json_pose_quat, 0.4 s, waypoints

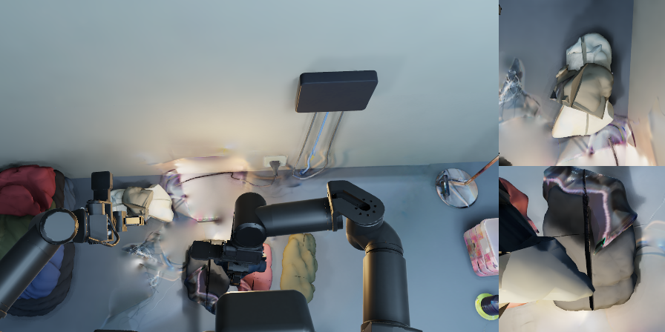R 267 55 114, 0 10 -99, 100 -8 -1, 84. L 369 382 200, 26 2 -97, 9 -100 0, 107. Camera 42 19 1328, 41 0 -91, 0 -100 0
{"right": {"position": [0.267, 0.055, 0.114], "rotation": [0.037, -0.736, -0.676, -0.036], "gripper": 0.084}, "left": {"position": [0.369, 0.382, 0.200], "rotation": [0.006, -0.990, -0.046, -0.132], "gripper": 0.107}}

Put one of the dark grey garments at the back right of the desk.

{"right": {"position": [0.269, 0.053, 0.124], "rotation": [0.037, -0.735, -0.677, -0.037], "gripper": 0.044}, "left": {"position": [0.368, 0.382, 0.200], "rotation": [0.000, -0.990, -0.041, -0.131]}}
